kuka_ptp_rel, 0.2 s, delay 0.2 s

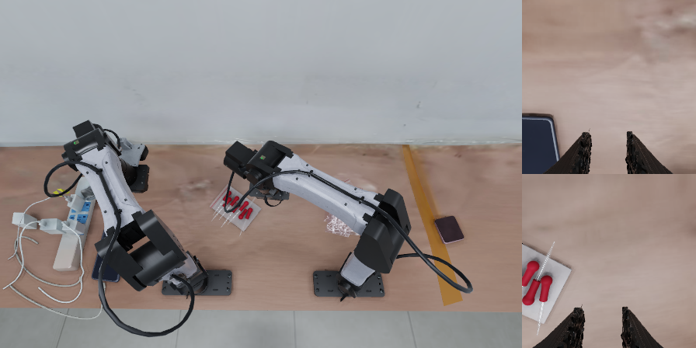R joints 54 95 86 -77 18 60, 226 0 164, 29 -14 -95, -15 -98 11, 26. L joints 37 84 79 -78 6 36, 227 371 179, 17 0 -99, 0 -100 0, 25. Camera -105 28 859, 48 1 -88, 1 -100 -1

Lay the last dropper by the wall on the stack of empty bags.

R: PTP_REL {A1 0.16, A2 -0.17, A3 -0.51, A4 0.34, A5 0.10, A6 0.35}
R: GRIP(26.3)
L: GRIP(24.2)
